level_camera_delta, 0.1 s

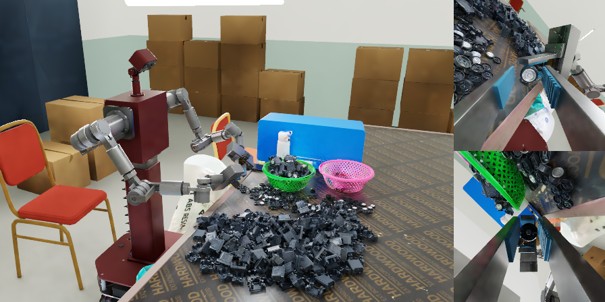R 63 755 1733, 53 28 80, -68 70 21, 23. L 66 746 1760, -1 28 -96, -73 -66 -18, 36. Camera 863, 0 34 94, 100 0 0

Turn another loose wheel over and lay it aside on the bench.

R500500500500500500477 L499501498500500500464
